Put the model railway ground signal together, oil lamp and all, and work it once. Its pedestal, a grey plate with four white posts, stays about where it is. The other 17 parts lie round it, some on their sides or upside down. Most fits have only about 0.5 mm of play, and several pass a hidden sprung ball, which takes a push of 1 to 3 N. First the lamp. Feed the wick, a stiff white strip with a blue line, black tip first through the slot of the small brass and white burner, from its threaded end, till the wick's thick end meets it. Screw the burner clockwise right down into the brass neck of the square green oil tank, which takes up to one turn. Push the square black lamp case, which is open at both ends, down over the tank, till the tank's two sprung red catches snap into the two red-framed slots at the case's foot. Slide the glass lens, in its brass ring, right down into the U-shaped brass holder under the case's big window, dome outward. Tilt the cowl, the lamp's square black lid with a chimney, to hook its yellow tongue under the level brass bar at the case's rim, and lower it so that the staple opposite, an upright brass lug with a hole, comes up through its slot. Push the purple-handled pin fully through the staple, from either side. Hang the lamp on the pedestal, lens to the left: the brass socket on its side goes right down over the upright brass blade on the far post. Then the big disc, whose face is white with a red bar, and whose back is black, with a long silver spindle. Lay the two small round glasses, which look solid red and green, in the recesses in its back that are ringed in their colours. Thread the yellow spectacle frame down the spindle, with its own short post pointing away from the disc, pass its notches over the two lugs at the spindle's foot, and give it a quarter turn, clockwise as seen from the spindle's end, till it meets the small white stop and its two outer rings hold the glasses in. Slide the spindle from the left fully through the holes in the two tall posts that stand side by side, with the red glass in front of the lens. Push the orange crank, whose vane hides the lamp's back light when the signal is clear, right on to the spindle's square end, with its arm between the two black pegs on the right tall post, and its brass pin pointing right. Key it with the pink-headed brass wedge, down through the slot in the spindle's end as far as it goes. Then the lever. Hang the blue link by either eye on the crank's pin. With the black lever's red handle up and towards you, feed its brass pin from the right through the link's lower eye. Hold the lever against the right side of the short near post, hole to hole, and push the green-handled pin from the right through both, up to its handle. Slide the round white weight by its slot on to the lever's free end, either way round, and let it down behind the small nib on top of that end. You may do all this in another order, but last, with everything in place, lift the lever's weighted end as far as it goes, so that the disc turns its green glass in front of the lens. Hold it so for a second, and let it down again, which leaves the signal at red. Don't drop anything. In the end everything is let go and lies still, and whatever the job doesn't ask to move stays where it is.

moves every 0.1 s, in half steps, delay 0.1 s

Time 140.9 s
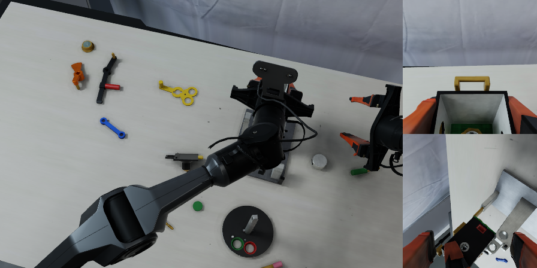C565 R574674342458565564486565425069 L537673365526552581595499470058

L504502501
hold
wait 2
L500508498
L498512499
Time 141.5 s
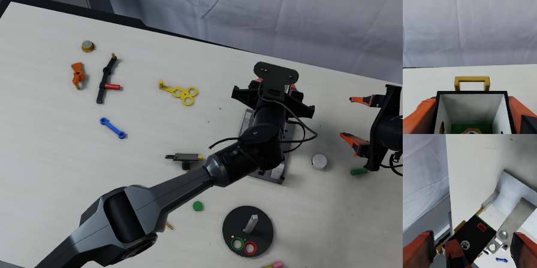C565 R574674342458565564486565425069 L538674365527552581595499469058

L497518497
L495508497
L498500499
L498494499
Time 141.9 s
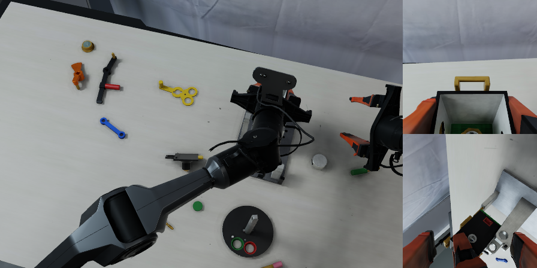C565 R574674342458565564486565425069 L537678365526553581595500469058

L498492499
L496496499
L496494499
L496494499
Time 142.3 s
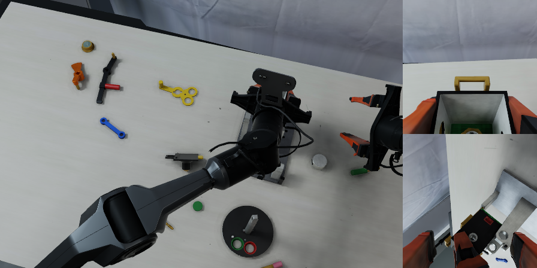C565 R574674342458565564486565425069 L537679364527552581595499469058

L496492499
L496492499
L496490499
L498490499
L498490499
